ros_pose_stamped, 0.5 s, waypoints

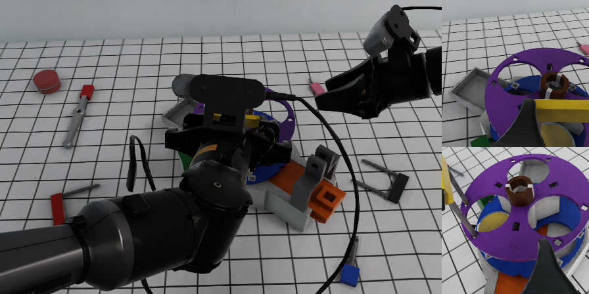R 430 -100 192, 31 79 -53, 86 -47 -20, 42. L 373 33 201, 89 -16 -42, -18 -98 -1, 62. Camera 17 48 581, 64 1 -77, -1 -100 -2
right_pose: {position: {x: 0.4296, y: -0.1001, z: 0.1924}, orientation: {x: -0.776, y: -0.403, z: -0.366, w: 0.320}}
right_gripper: {position: 0.0425}
left_pose: {position: {x: 0.3729, y: 0.0331, z: 0.2009}, orientation: {x: 0.839, y: -0.077, z: 0.537, w: 0.045}}
left_gripper: {position: 0.0617}

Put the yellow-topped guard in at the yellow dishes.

right_pose: {position: {x: 0.4296, y: -0.1001, z: 0.1921}, orientation: {x: -0.776, y: -0.403, z: -0.366, w: 0.319}}
left_pose: {position: {x: 0.3718, y: 0.0333, z: 0.1922}, orientation: {x: 0.842, y: -0.082, z: 0.531, w: 0.041}}
left_gripper: {position: 0.0560}
